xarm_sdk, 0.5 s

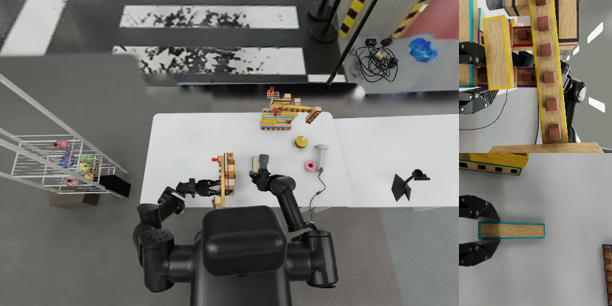R 431 -128 41, 45 5 -89, -7 -99 -9, 31. L 325 19 141, 0 -100 0, -100 0 -1, 31. Camera 47 22 1337, 37 0 -93, -2 -100 -1
right.set_servo_cartesian([431.1, -128.0, 41.3, -174.0, -26.5, -6.5])
right.set_gripper_position(246)
left.set_servo_cartesian([324.9, 18.7, 141.1, -68.8, -89.5, 159.0])
left.set_gripper_position(251)

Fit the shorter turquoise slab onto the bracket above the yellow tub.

right.set_servo_cartesian([422.1, -119.3, 61.3, -153.4, -23.7, -14.9])
right.set_gripper_position(0)
left.set_servo_cartesian([325.0, 18.8, 141.1, -63.2, -89.5, 153.6])
left.set_gripper_position(0)
